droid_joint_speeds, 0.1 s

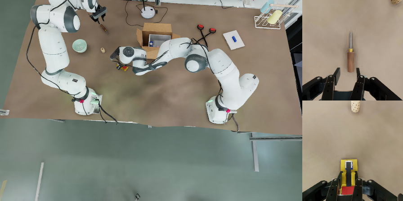R joints 51 66 31 -65 -51 142 38, 290 273 23, 20 33 -92, 85 -52 0, 31. L joints -10 34 8 -99 -5 132 136, 670 487 86, 0 0 -100, -69 73 0, 42. Camera -317 -10 1201, 26 1 -97, 6 -100 1

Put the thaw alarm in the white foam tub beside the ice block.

[-0.01, 0.01, 0.02, 0.01, -0.02, -0.01, 0.01, 1.00, 0.00, 0.00, 0.00, 0.00, 0.00, 0.00, 0.00, 0.52]
